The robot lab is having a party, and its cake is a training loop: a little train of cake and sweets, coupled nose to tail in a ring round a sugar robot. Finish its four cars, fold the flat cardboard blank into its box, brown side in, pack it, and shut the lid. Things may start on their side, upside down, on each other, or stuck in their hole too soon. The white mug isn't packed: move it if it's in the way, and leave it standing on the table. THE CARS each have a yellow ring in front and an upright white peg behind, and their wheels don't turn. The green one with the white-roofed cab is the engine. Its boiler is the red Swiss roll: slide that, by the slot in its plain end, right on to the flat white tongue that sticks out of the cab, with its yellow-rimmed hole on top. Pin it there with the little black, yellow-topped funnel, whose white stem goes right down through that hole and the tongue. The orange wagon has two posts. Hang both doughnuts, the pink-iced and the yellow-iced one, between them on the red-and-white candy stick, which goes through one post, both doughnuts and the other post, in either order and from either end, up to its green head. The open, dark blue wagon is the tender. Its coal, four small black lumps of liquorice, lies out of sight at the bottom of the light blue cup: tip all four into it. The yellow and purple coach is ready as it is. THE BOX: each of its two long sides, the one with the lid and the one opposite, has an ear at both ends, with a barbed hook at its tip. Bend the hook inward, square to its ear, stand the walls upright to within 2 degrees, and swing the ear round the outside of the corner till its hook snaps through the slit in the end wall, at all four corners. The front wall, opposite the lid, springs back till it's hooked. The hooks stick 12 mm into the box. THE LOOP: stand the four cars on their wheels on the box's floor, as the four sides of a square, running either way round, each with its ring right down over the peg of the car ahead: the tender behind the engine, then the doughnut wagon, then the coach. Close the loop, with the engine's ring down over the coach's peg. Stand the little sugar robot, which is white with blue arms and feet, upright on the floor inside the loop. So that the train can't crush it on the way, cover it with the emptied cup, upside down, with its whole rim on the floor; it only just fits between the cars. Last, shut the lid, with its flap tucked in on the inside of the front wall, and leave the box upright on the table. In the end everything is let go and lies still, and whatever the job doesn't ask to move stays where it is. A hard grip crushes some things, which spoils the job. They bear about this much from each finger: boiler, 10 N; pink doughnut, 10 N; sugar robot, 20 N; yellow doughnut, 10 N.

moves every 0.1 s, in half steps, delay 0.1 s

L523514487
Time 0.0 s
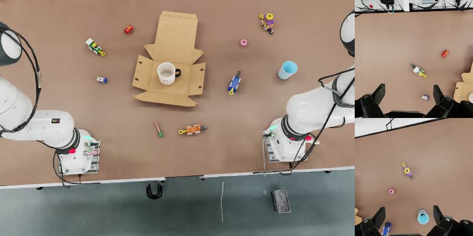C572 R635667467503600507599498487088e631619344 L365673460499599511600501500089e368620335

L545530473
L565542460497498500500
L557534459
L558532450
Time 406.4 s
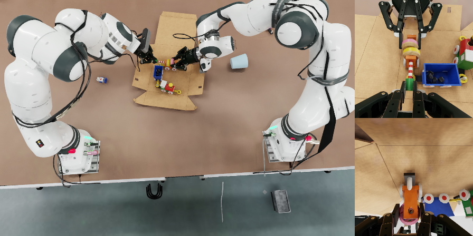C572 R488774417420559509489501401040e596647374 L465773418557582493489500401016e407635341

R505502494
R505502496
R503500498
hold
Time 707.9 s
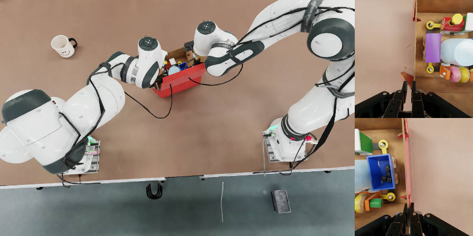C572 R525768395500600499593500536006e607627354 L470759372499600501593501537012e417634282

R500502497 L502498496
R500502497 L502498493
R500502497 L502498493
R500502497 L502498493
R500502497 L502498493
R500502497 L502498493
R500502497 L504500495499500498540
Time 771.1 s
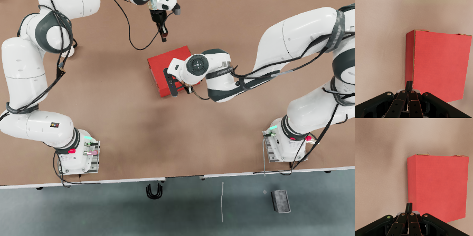C572 R504745370488594531465467588000e610619333 L479748432512594469535466413001e390653369

R497496500 L490474526
R496498501 L491480525
R494502499 L491482525
R494504499 L491482525
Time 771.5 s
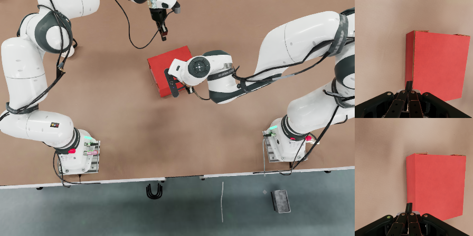C572 R504744371488594533465465587000e610618330 L479746432512594469535467412001e390652369

R496504498 L491482525
R496504498 L493486523
R496504498 L493492518
R496504498 L499502511
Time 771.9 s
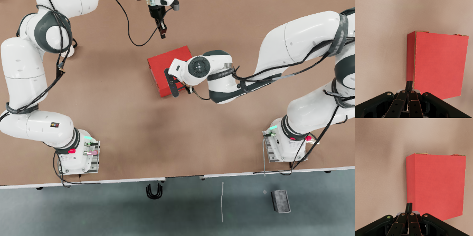C572 R504744371488594533465465587000e610618331 L478743434513594469534466412001e390652369

R496504498 L502508503
R496504498 L506510501
R496504498 L506508501
R496504498 L506504501
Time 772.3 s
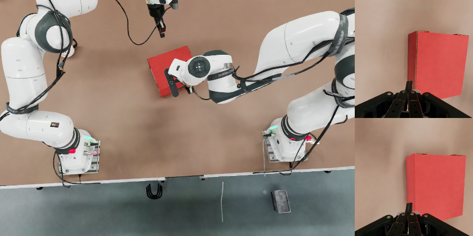C572 R504744371488594533465465587000e610618331 L477743435513594468534466412001e390653370

R496504498 L506500501
R494502499 L506498501
R496500501
R496498501
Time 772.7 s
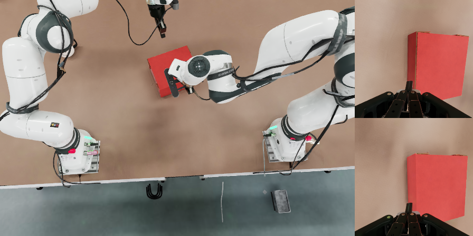C572 R504744370488594532465466587000e610619332 L478744435513594468534465412001e390653370

hold
L496502501
L496500501
hold
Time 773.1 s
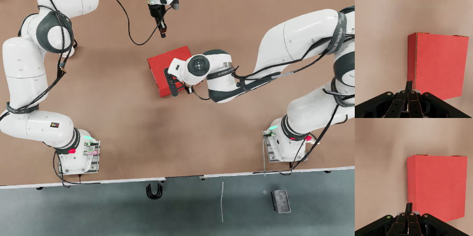C572 R504744370487594531465466588000e610619332 L478744435513594468534466412001e390654370

hold
hold
R519490508502500499540 L480490490501500502540
R539480515502500499540 L462480484501500502540
R553472522502500499540 L447472478501500502540
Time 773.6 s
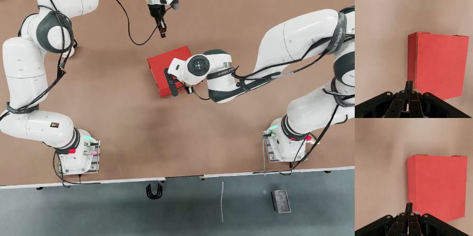C572 R504744370487595530465468588007e610619331 L478744435513594468534466412009e390653370

R562464531507500499540 L436468473498500501540
R566464533514502499540 L437468471500500500540
R556470527516502501540 L451476470500500500540
R549474520516500501538 L461482469500502500533
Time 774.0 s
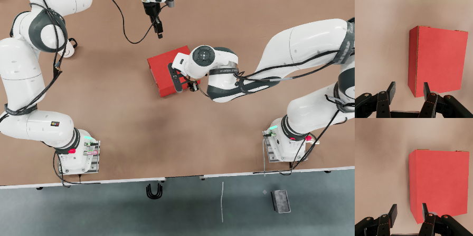C572 R509742372488596526465471589057e612617322 L472740435513594468535466413063e387649368

R543478517511500501525 L470486470500502500520
R539480515508500501513 L474488472502502499507
R538480516508500501500 L473490475
R537480515508500501500 L472488476
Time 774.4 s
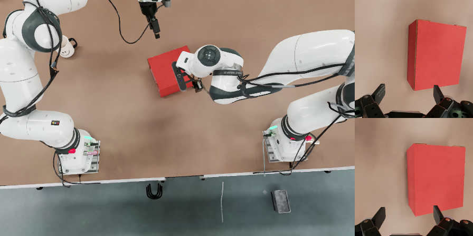C572 R512740374488595528465469589088e614617315 L468738433512594468535466413089e384645366

R537480515508500501500 L470488478
R535480513508500501500 L473488478
R531482511508500501500 L480492480
R526486508507500502500 L484494482
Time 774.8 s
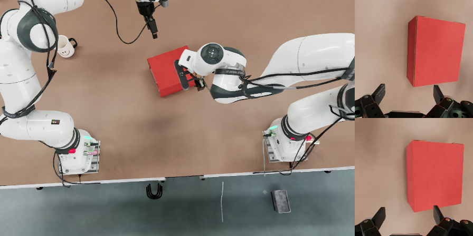C572 R515738375488595529465469588088e615617313 L466737432512594468535466413089e383643364

R522488506506500501500 L489496483
R521490504506500501500 L491498485
R519490505506500501500 L492498486
R519490505506500501500 L492498486
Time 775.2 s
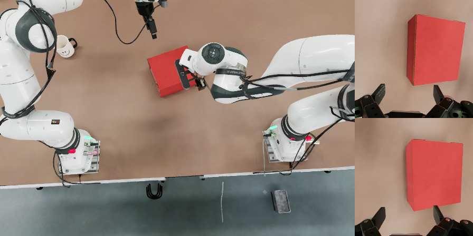C572 R515738375488595529465469588088e616617311 L465737431512594468535466413089e382642364

R518488507506500501500 L490498487
R514488505506502501500 L491498489
R508492504 L494500492
R503496500 L499500496
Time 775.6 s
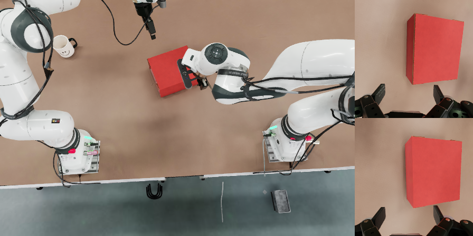C572 R518737376488594531465467588088e617617308 L464736430513594469534466412089e381641362

hold
R496504498 L504502502
R496504498 L502502503
R496504498 L502502503
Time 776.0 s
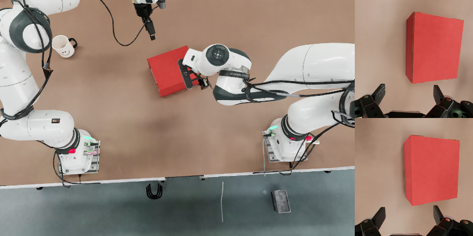C572 R518736376488594532465466587088e617617306 L463736429513594469534466412089e380640362

R496504498 L502502503
R496504498 L502502503
R496504498 L502502503
R496504498 L502502503
R496504498 L502502503
R496504498 L502502503
R496504498 L502502503
R496504498 L502502503
R496504498 L502502503
R494502499 L502502503
R496500501 L502500503
R494498502 L502500503
R496498501 L502498503
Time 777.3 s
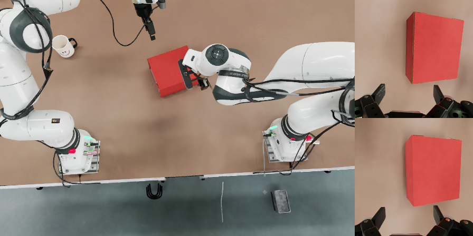C572 R518737376488594531465467588088e617617307 L463736429513594469534466412089e380640362

R497498502
hold
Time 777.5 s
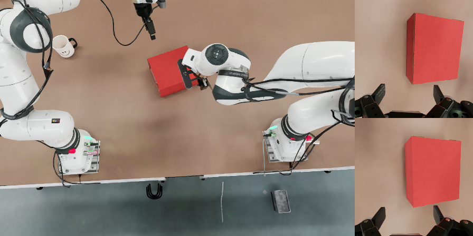C572 R518737376488594531466467588088e617617307 L464736430513594469534466412089e380640362

done
